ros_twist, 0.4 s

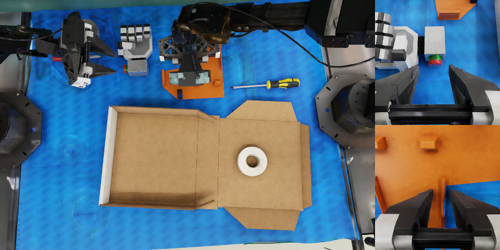R 168 -36 16, 0 -3 -100, 0 100 -3, 21. L 156 174 60, -1 -77 -64, -100 2 0, 36. Camera -170 -7 771, 20 -1 -98, -6 -100 0

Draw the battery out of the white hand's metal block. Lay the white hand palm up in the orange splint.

right_twist: {linear: {x: -0.001, y: 0.010, z: 0.123}, angular: {x: 0.08, y: 0.01, z: -0.14}}
right_gripper: {position: 0.046}
left_twist: {linear: {x: 0.000, y: 0.000, z: 0.000}, angular: {x: 0.00, y: 0.00, z: 0.00}}
left_gripper: {position: 0.036}
